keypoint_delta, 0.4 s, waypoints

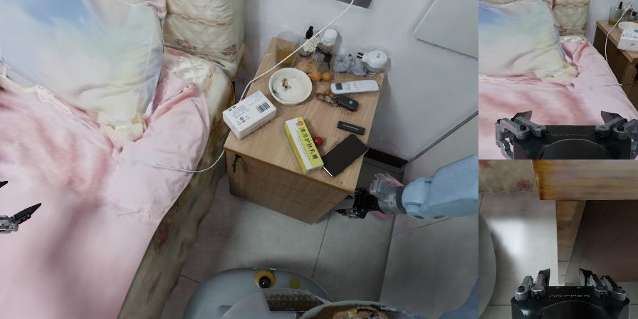R 329 993 243, -42 89 17, 37 0 93, 45. L -487 670 193, 42 59 69, 86 -2 -50, 104. Camera 807, 0 93 38, 100 0 0

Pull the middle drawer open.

R491509502501499504497499495
